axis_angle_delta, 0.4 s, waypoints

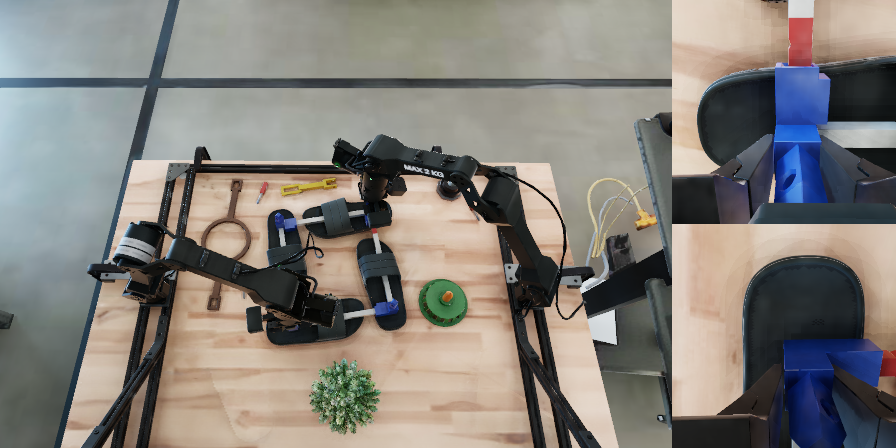R 224 -73 57, -1 0 -100, -98 -19 1, 22. L -80 116 61, -2 1 -100, 17 -98 -1, 22. Camera -294 14 1054, 43 0 -90, 1 -100 0

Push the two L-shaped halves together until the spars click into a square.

right position: -1.4 -0.3 -0.1; rotation: -0.65 0.67 -0.37 0.4; gripper: 0.0
left position: 1.5 0.3 0.0; rotation: 0.95 -0.12 0.28 0.4; gripper: 0.0
